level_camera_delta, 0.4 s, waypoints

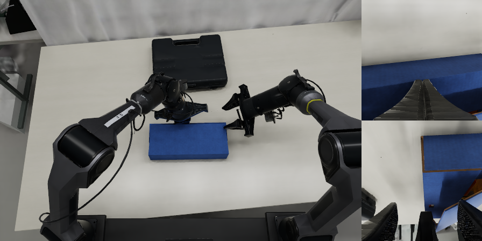R 136 763 335, -66 75 -1, 1 -1 -100, 60. L 6 787 337, 27 96 -2, 96 -27 3, 0. Camera 868, -2 92 39, 100 2 0

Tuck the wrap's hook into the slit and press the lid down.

R500500500500500500500 L501501497499500500500
